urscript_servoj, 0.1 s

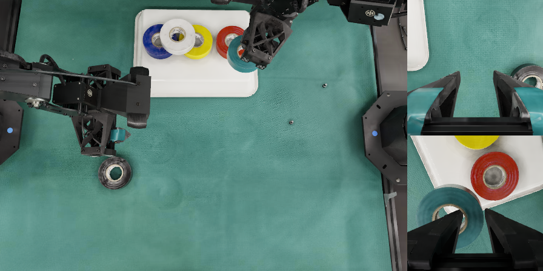R joints -24 2 21 1 51 -6, 163 -102 141, 9 24 -97, 95 -32 1, 21. L joints 0 -8 41 0 38 0, 3 135 101, 0 -32 -95, -100 -1 0, 39. Camera -131 3 678, 19 -3 -98, 1 -100 3
servoj([-0.4243, 0.0377, 0.3611, 0.0214, 0.8952, -0.1120]) # right
rq_move(180) # right
servoj([0.0070, -0.1459, 0.7154, 0.0028, 0.6691, 0.0026]) # left
rq_move(115) # left

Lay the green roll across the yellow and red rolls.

servoj([-0.4658, 0.1163, 0.2715, 0.0171, 0.9053, -0.0958]) # right
rq_move(223) # right
servoj([-0.0727, -0.1732, 0.7687, 0.0015, 0.6428, 0.0068]) # left
rq_move(110) # left
